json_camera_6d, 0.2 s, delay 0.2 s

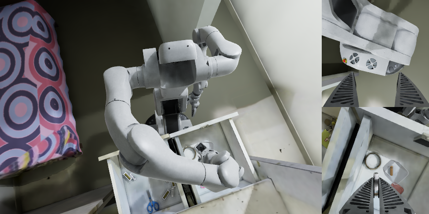R 224 284 835, 1 26 97, 76 -63 16, 12. L 249 36 1351, -9 59 80, -43 -75 50, 119. Base. Camera 1055, 0 -23 -97
{"right": {"position": [0.224, 0.284, 0.835], "rotation": [-0.652, -0.730, 0.202, 0.758, -0.632, 0.164], "gripper": 0.012}, "left": {"position": [0.249, 0.036, 1.351], "rotation": [-0.897, 0.303, -0.323, -0.433, -0.750, 0.499], "gripper": 0.119}, "base": [0.000, 0.000, 0.000]}

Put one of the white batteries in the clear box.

{"right": {"position": [0.252, 0.263, 0.855], "rotation": [-0.657, -0.730, 0.187, 0.754, -0.637, 0.160], "gripper": 0.000}, "left": {"position": [0.249, 0.036, 1.351], "rotation": [-0.897, 0.302, -0.322, -0.432, -0.751, 0.499], "gripper": 0.119}, "base": [0.000, 0.000, 0.000]}
